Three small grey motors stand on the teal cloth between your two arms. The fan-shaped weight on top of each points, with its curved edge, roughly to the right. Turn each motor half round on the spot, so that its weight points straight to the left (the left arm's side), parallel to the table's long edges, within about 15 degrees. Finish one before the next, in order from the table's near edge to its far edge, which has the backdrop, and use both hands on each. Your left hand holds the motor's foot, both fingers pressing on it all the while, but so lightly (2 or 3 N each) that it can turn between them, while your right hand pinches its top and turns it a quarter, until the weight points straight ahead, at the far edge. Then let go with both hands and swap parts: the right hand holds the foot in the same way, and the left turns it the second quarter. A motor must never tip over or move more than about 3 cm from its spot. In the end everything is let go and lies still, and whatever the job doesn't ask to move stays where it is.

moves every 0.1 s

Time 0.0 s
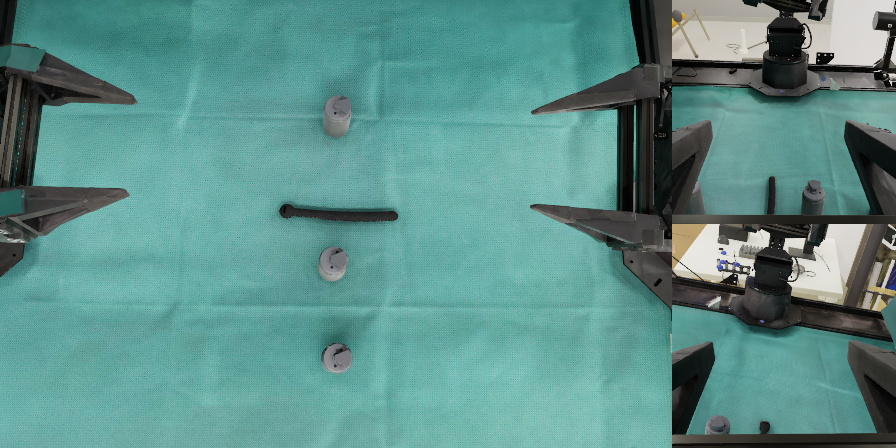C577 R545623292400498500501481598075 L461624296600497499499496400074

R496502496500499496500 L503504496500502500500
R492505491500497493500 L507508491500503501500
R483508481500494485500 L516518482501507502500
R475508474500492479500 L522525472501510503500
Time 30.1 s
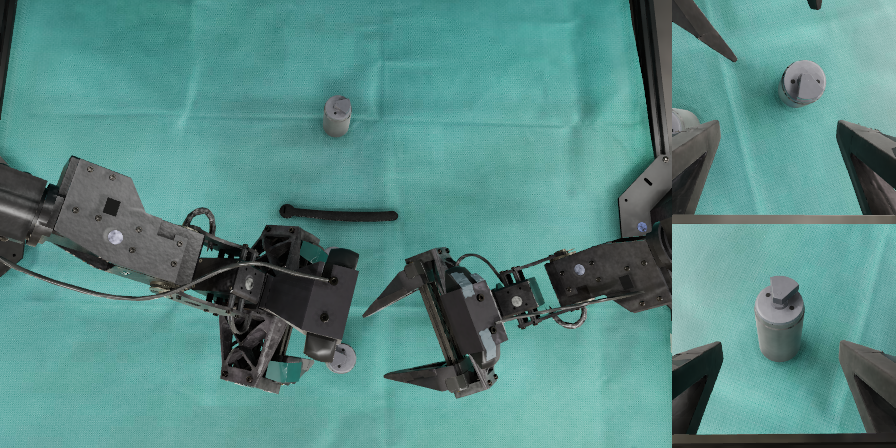C577 R517680256418551472467498594065 L502670262554582479475492404065

R498481523518497484500 L485507527489483476500
R490484527519496484500 L485512527492483478500
R486490530520495481500 L486516525496485479500
R484493530519493479500 L487519525498485480500
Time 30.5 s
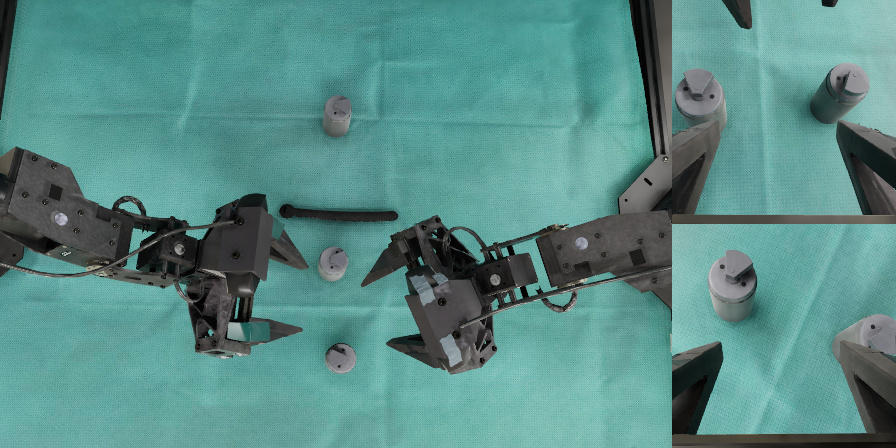C577 R516676266436575484457483589065 L496674272580558485493483402065

R482495529517492477500 L487522522502486481496
R481498529516491475500 L487527518504487483500
R482499526513489474496 L489529515508490484494
R483500525512488474500 L491528515510491485500
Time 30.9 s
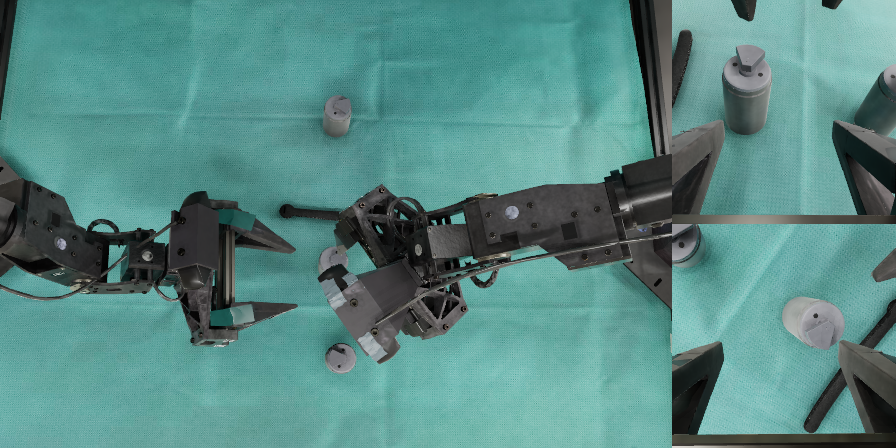C577 R512676275464593494440482578063 L494681277592539500505487401060

R484500521509488476500 L493526511511494487500
R485500517507487479500 L494523508512496488500
R486497511504490485500 L495518505510498491500
R489497508502493490500 L496514503507499494500
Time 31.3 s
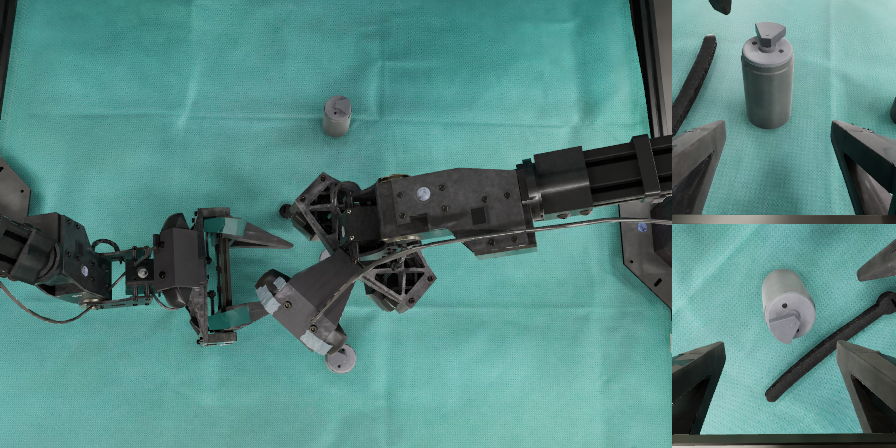C577 R509677280489599499426492567062 L493688279597525508509497400059

R493498503500496495500 L497506503504500497500
R496499500500497498500 L498500503502499498500
R497499500 L498498503
R496498500 L498500502
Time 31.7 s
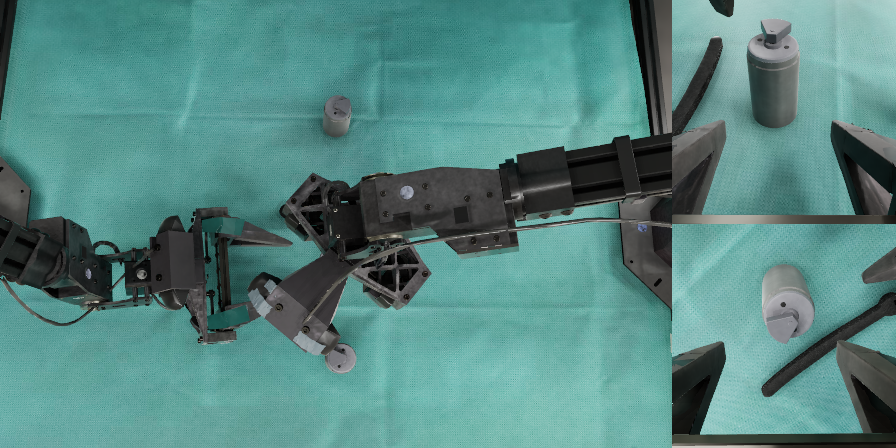C577 R509678280492600499424495565062 L493688280597523509510498400059

R496498500 L498500501
R496498500 L498500501
R496498500 L498500501
R496497500 L498500501
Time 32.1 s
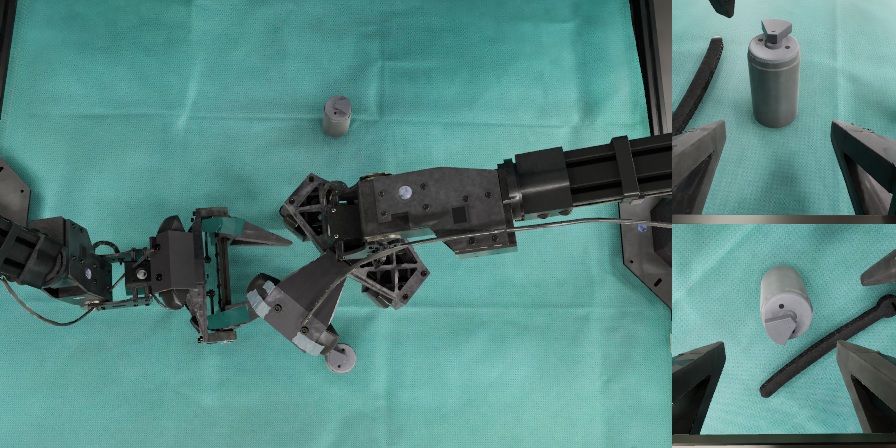C577 R508678280492600499424495564062 L493688280597523509510498400059

R497498500 L498500501
R498498500 L498500501
L498501501
L498501501
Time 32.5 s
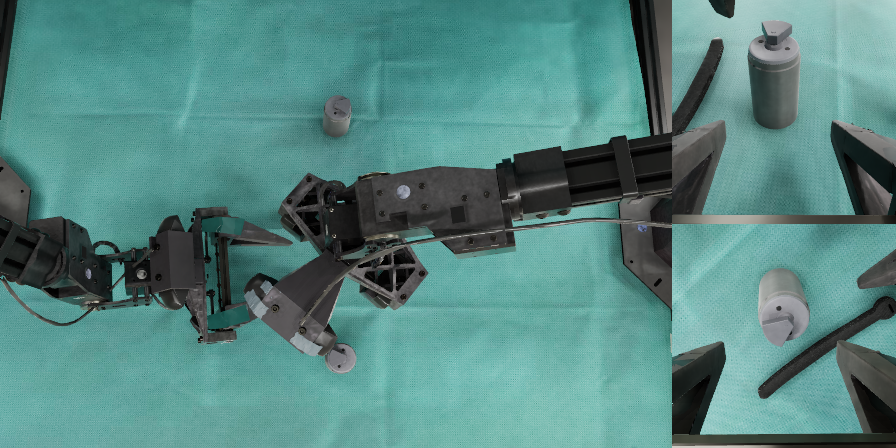C577 R508677280492600499424495564062 L493688280597522509510498401059

L498501501
L498501501
L498501501
L498502501
L498502501
L498502501
L497502501
L497502501
L498502500
L498502500
R500503500 L501504501
R500506501500501499500 L505506502501501502500
R499510500500500498500 L512509503
R498514501500500497500 L518510505501501502500
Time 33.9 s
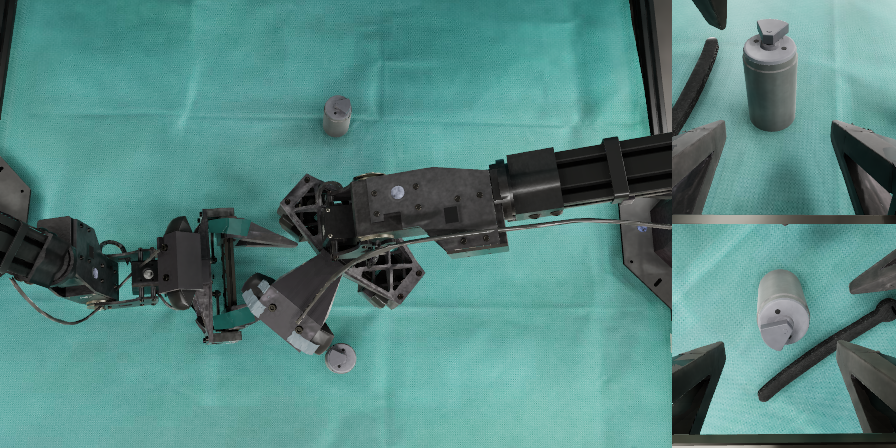C577 R508679281493600499424495564062 L495689280597523508509498400059

R498515501500500497500 L522510506
R499515501500500496500 L523510506
R499515501500500496500 L523509506501500500495
R499515500500500497500 L523507505501499499495
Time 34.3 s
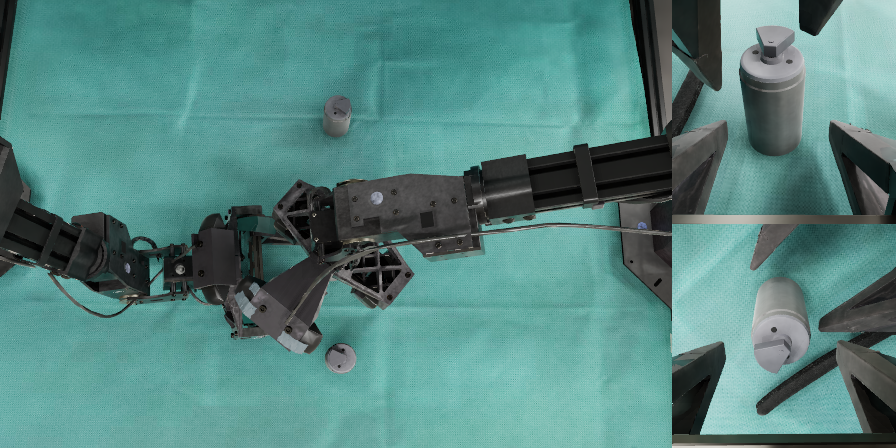C577 R507685281498600499424499565062 L503693282597523508508499400055

R500512500 L519505505501499499495
R500509500500500498500 L514503504500499499495
R500504500500500499495 L508502503500499499495
R500501500500500499495 L504501502500499500495
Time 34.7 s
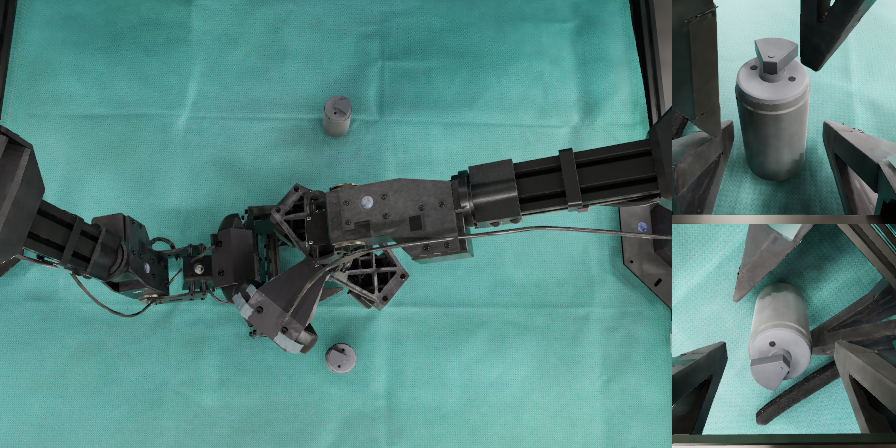C577 R507688281500600499424501565060 L507694282597522508509499400049

R500500500500500500495 L502500502501499500495
R501500500500500500495 L502500502501500500495
R500500499500500500495 L502500501500500500495
L502499501500500499495
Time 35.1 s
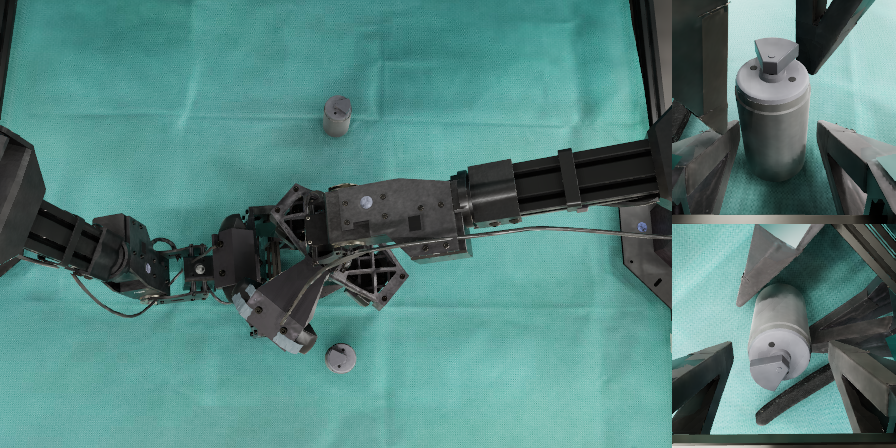C577 R507688281500600499424501565053 L507694282597523509509499400042

L501500502500500500495
L501499502501500500495
L501499502500499500495
L501499502500500500495
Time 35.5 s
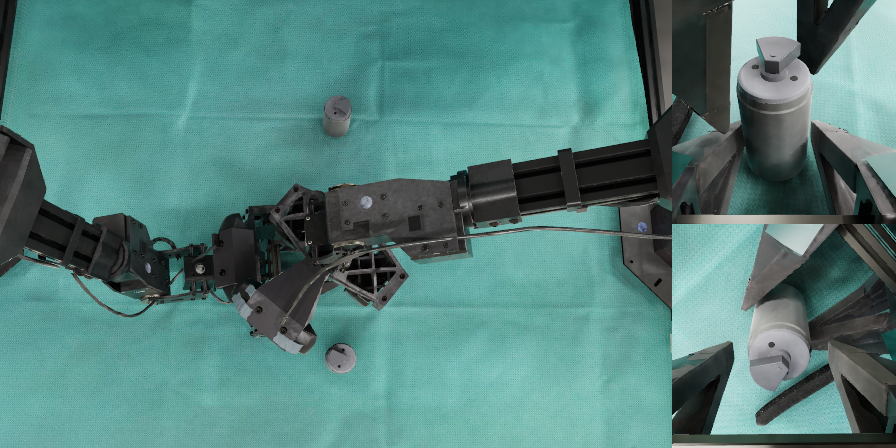C577 R507688281500600499424501565053 L507694282597523509509499400035

L501499501500500499495
L501499500500500499495
L501499500500500500495
L501499501501500500495
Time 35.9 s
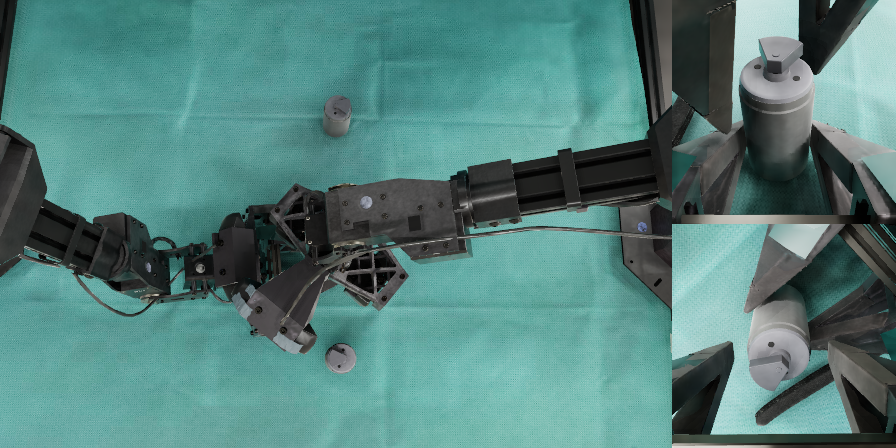C577 R507688281500600499424501565053 L507694282597523509509499400033

R500499500 L501499500500500500509
R501499500 L501500499
hold
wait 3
R501499500500500500494
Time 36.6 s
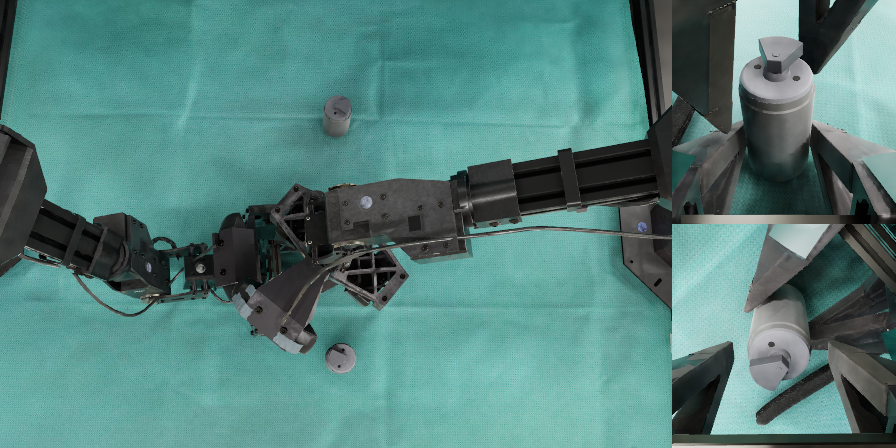C577 R507688281500600499424501565051 L507694282597523509509499400033

R500499500500500500494
R500499500500500500487
R500499500500500500487
R499499500500500501487
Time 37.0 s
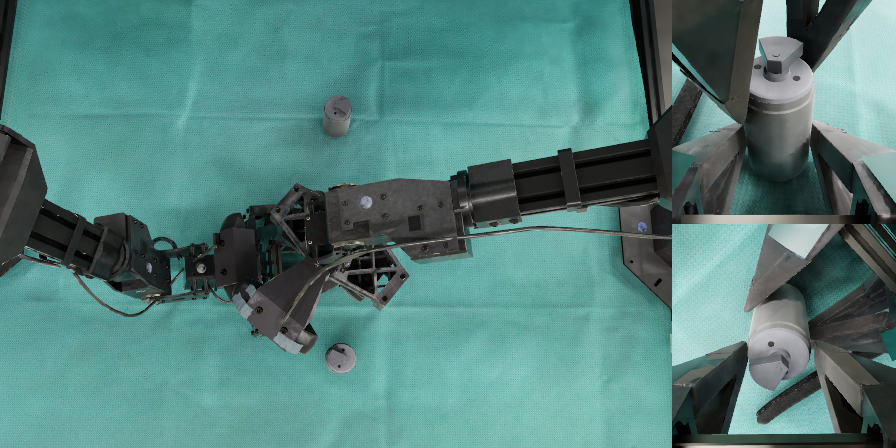C577 R507688281501600499424501565035 L508694282597523509509499400033

R500499500500500500487
R499499500500500501487
R500499500500500501494
R499499500500500501494
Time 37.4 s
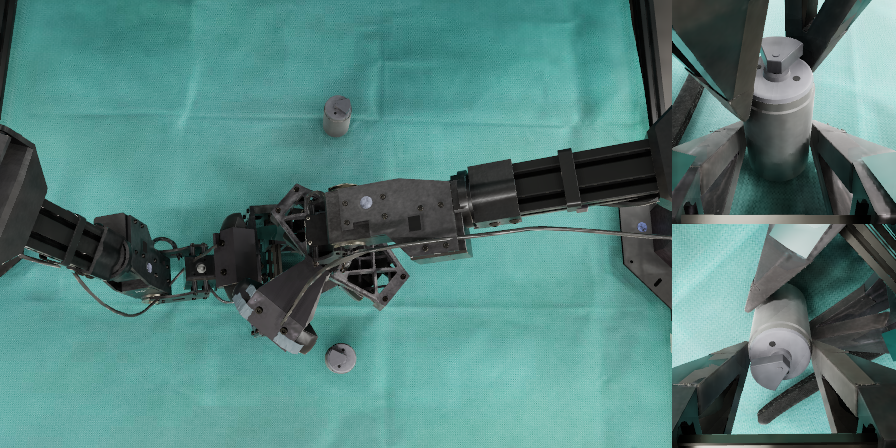C577 R507688281501600499424501565034 L508694282597523509509499400033

R499499500500494501494
R499499500501489501504
R499500501501478501500
R499500500501469501500
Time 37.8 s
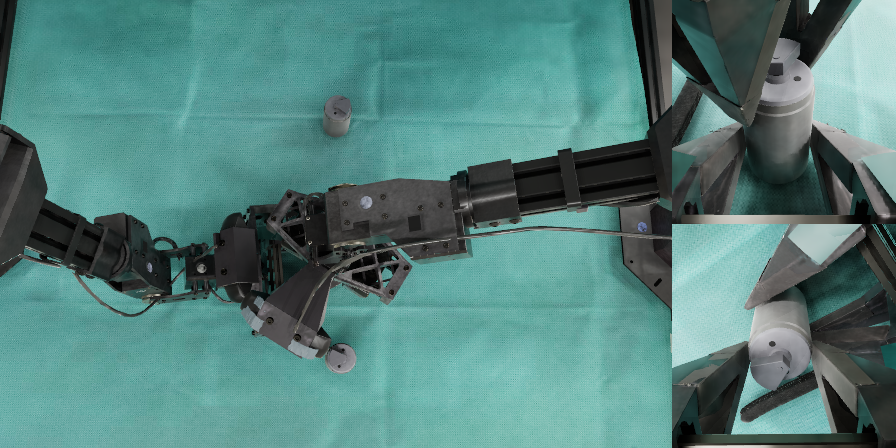C577 R507688281500600499413501549034 L508694282597523509510499400033

R500500500501464500500
R500500500501462500500
R500500500501461500500
R500501500501461500500
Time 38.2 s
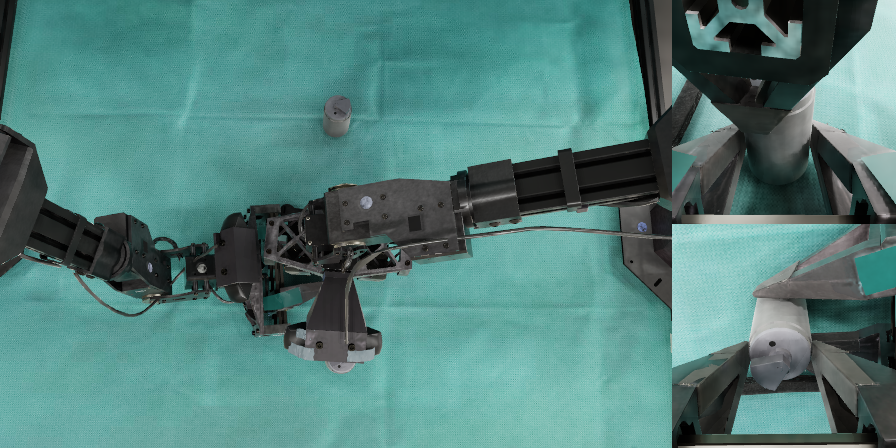C577 R508688281500600500400500508034 L508694282597522509509499400033

R500501500501461500500
R500501499501461500500
R500501499501461500500
R501501499501461499500
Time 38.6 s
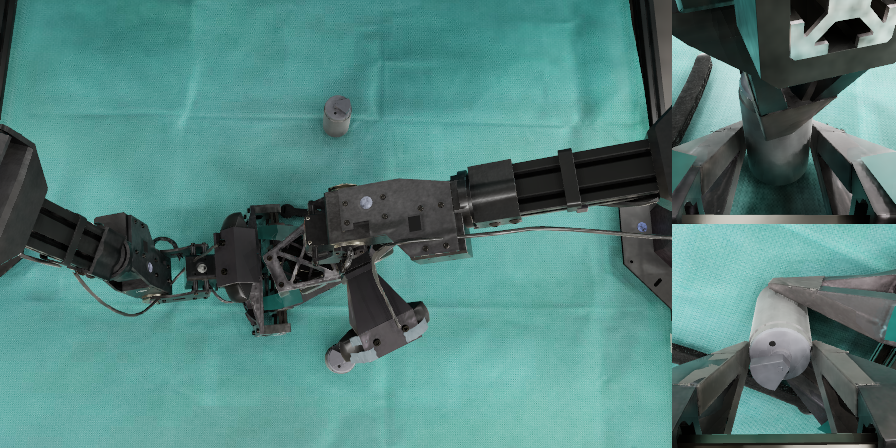C577 R508688282500600500412500453034 L508694283597522509510499400033

R501501499501463499500
R501501499501466499500
R501501499500475500500
R500501499500482500500
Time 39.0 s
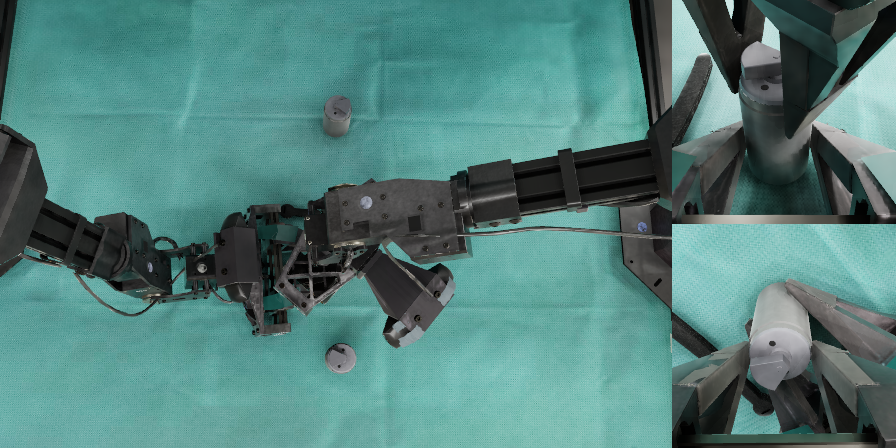C577 R508688282500600501434500425034 L508694283597522509510499400033

R501501500500491500500
R502501500500496499500
R502501500
hold
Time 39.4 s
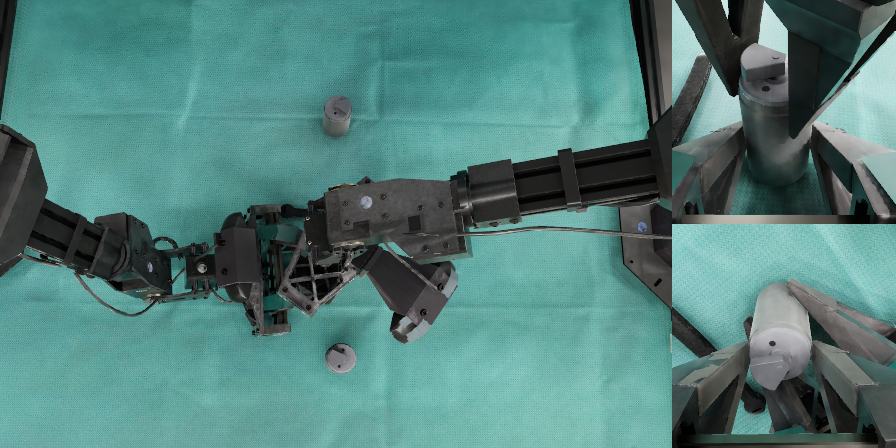C577 R508688282499600500440500420034 L508694282597522509509499400033

hold
hold
hold
hold
hold
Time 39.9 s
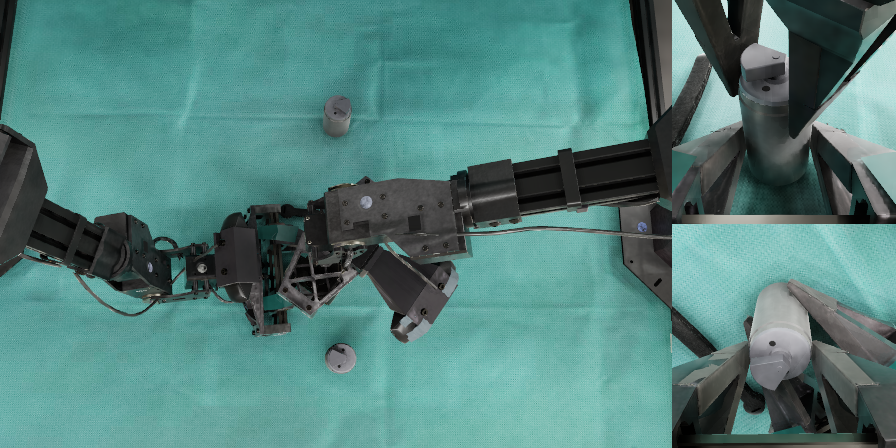C577 R508688282499600500440500420034 L508694283597522509509499400033

R501501500500500500514 L500499500501500500514
R500500500500500500512 L500499500500500500512
R500501500500500500507 L500500500501500500506
hold
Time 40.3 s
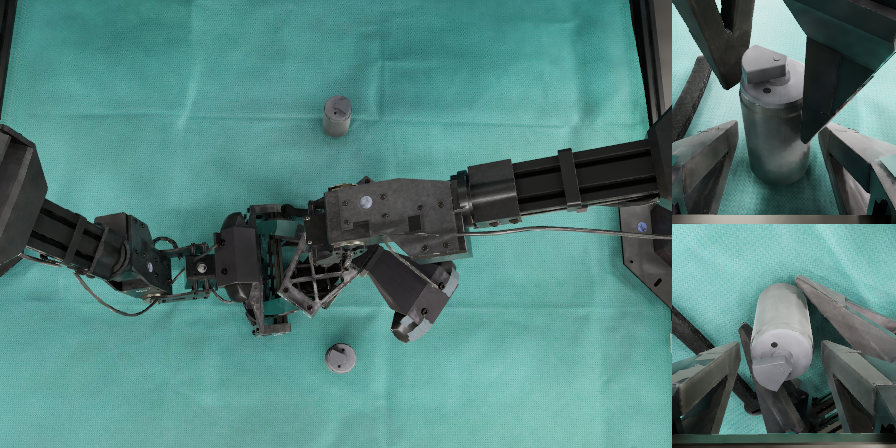C577 R508688282500600500440500420045 L508694283597522509510499400044

hold
hold
R500499500499506500521 L498499499500501500521
R500497500497511501521 L497498499500501500521
R500493499493524500512 L493495499500501500511
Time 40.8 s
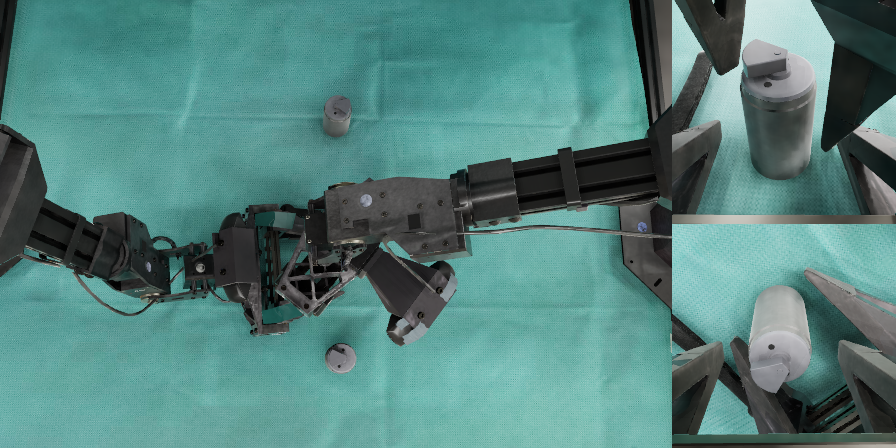C577 R508688281500600498433499426065 L507695283597523509509500400064

R500488500490535500500 L491491498
R501482500487546501500 L488485497498501503500
R502477499484552502500 L486483496496502507500
R505477497481557507500 L485482497493502513500
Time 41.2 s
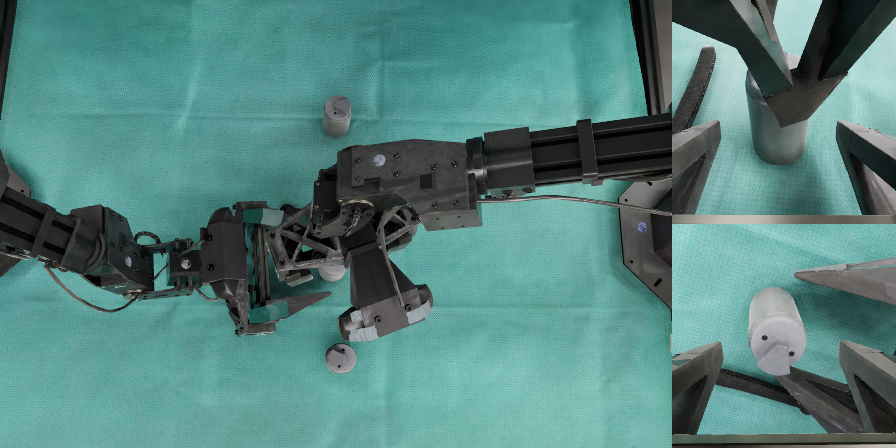C577 R508683280494598483404490476065 L503691282595530507508497400065

R508479496480560512500 L484484497490502518500
R512485495479562517500 L484483498487502521500
R515492493478561519500 L485483500484501523500
R516501495477560520500 L488481501483500524500
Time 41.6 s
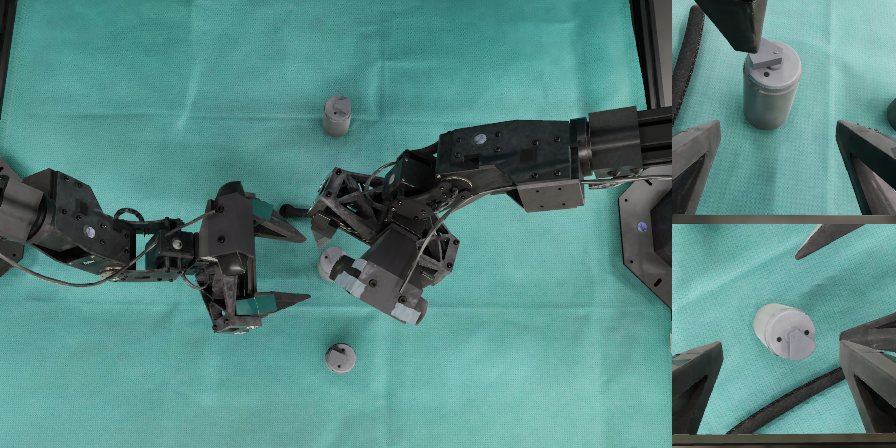C577 R510678279459588477419476554065 L497686281584555498508484402065

R516506494476559520500 L493479500483500523500
R515512493476555519500 L502477501485498523500
R513514495476551520500 L509477502489498525500
R510518498478547521500 L516479503493497527500
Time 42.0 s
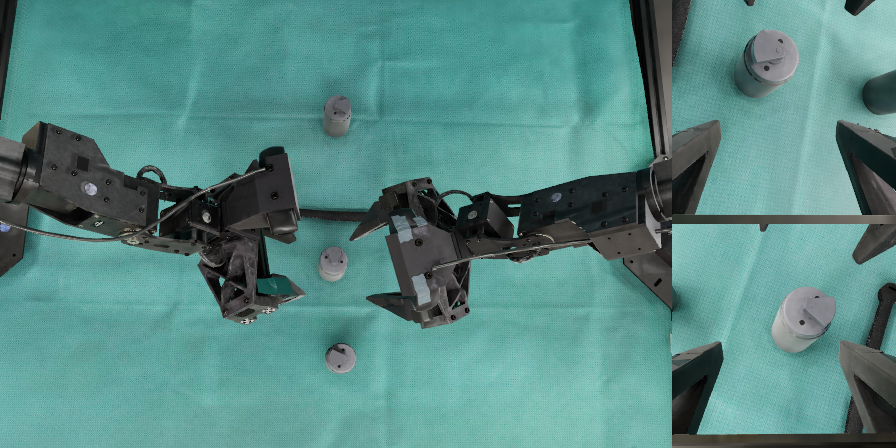C577 R513681278431572490472486595065 L495681280566575489516471406065

R506519500480543522500 L520481504495496527500
R504522501487535523494 L521488504499495529500
R503522503493529524494 L521491504502494530500
R503520502503520524494 L519493504505493529495
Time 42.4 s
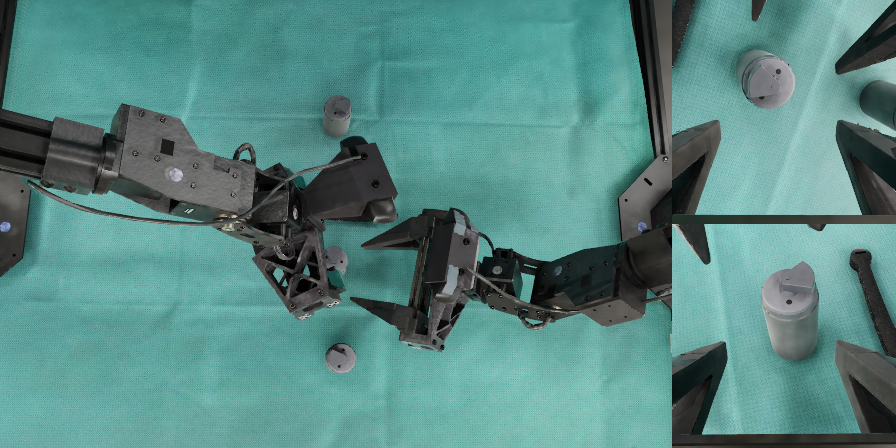C577 R513687278413546518524507597060 L502677281531594490534479408064

R503517502510512522500 L517494504507493526495
R503512501512506516500 L513494502507494518500
R501507500511502512500 L510494500506496512500
R500501500507500507500 L506495500503497506500
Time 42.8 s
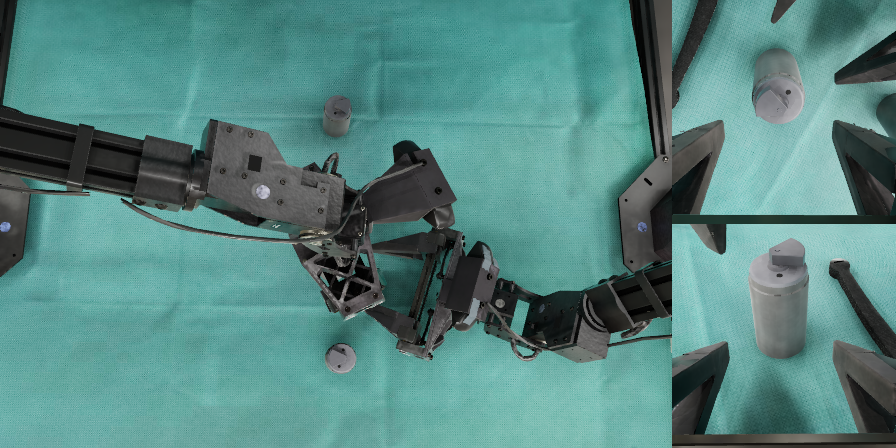C577 R513691279408526530532500595058 L505677282509600499543495410060

R501497501503500504500 L503496502502498502500
R502498500 L502496502
R502499500 L503495502
R502498499 L503495501
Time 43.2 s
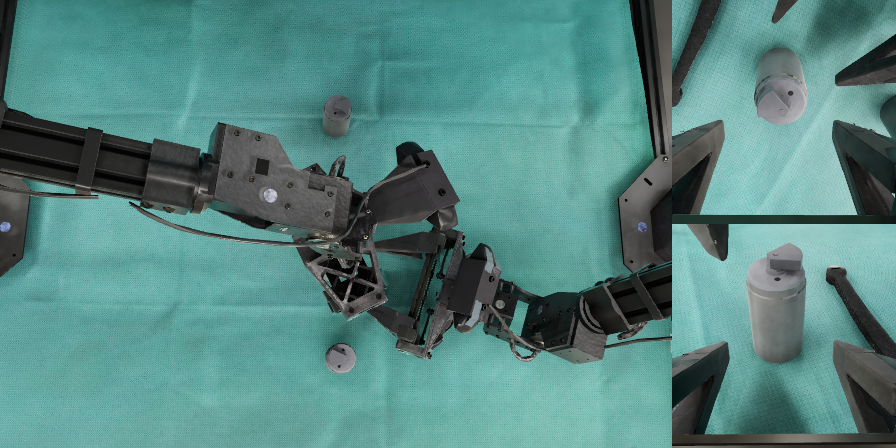C577 R513690280408524531532500595058 L505677282508600500544496410060

R502499499 L503495501
R502499499 L503495501
R502499499 L503495501
R502499499 L503495501
R502499499 L503495500
R502499499 L502496501
R502499498 L501497500
